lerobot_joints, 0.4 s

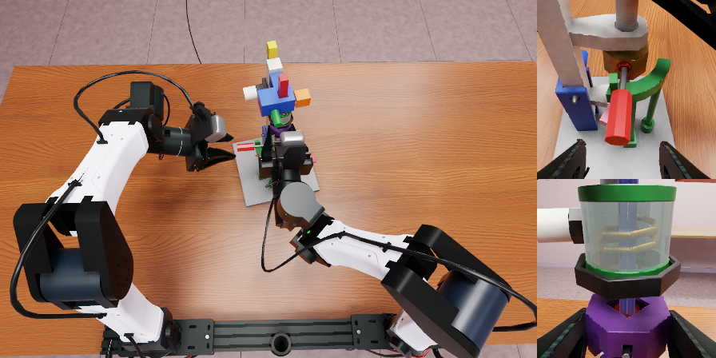R joints 48 102 42 65 44 -3, 387 -2 241, 100 6 8, 6 -100 -1, 44. L joints 1 108 80 -49 59 74, 382 111 183, 13 -86 -50, -99 -15 1, 44. Camera 58 35 795, 37 -1 -93, -2 -100 1
{"right_j1.pos": 47.9, "right_j2.pos": 102.4, "right_j3.pos": 42.4, "right_j4.pos": 65.2, "right_j5.pos": 43.6, "right_j6.pos": -2.7, "right_grip.pos": 49, "left_j1.pos": 0.9, "left_j2.pos": 108.2, "left_j3.pos": 79.8, "left_j4.pos": -48.9, "left_j5.pos": 59.2, "left_j6.pos": 74.0, "left_grip.pos": 48}

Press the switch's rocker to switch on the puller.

{"right_j1.pos": 50.8, "right_j2.pos": 99.3, "right_j3.pos": 37.8, "right_j4.pos": 66.7, "right_j5.pos": 46.0, "right_j6.pos": -3.0, "right_grip.pos": 75, "left_j1.pos": 0.9, "left_j2.pos": 108.2, "left_j3.pos": 79.8, "left_j4.pos": -48.9, "left_j5.pos": 59.2, "left_j6.pos": 74.0, "left_grip.pos": 49}
